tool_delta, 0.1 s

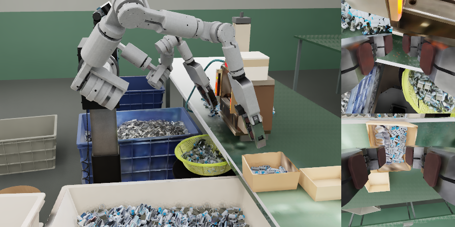R 333 591 1312, 33 93 13, -14 -9 99, 51. L 235 671 1984, 45 87 18, 37 0 -93, 32. Camera 769, 0 34 94, 100 0 0

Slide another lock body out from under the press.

R500500500500500500502 L498490507505504495508
